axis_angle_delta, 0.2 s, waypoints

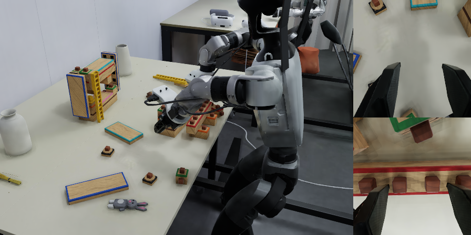R 255 -161 46, 7 14 -99, 90 -44 0, 56. L 254 229 131, 57 -29 -77, -44 -90 1, 42. Camera -87 1000 638, 31 -81 -49, -93 -36 0

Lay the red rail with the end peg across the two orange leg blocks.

right position: 0.0 0.2 -0.1; rotation: 0.68 0.10 0.72 0.6; gripper: 5.7
left position: 0.0 0.1 0.0; rotation: -0.57 0.63 0.54 0.4; gripper: 4.1
